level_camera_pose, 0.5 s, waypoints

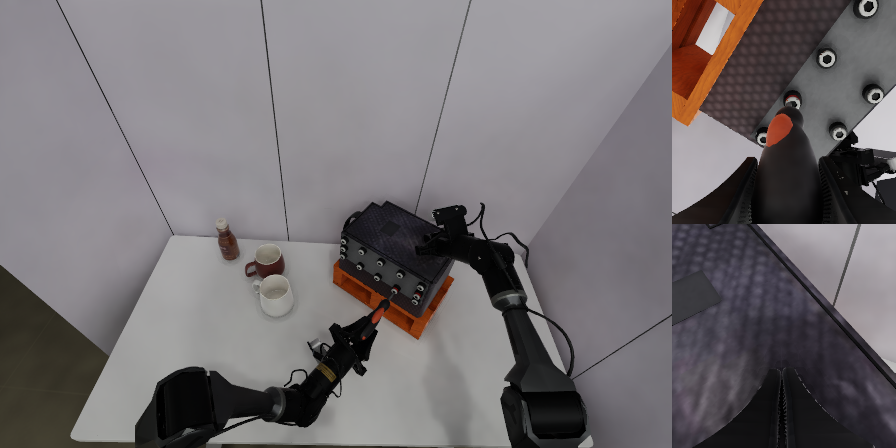R 251 637 544, -26 64 73, 94 1 33, 0. L 95 734 354, 66 -5 75, -46 -81 36, 32. Camera 901, 2 74 68, 100 -3 0
R563659386474564573594501533000 L524683338566495575454419536032

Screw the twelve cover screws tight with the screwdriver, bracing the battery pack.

R563661386474566571594501534000 L524682339565495576452419535000
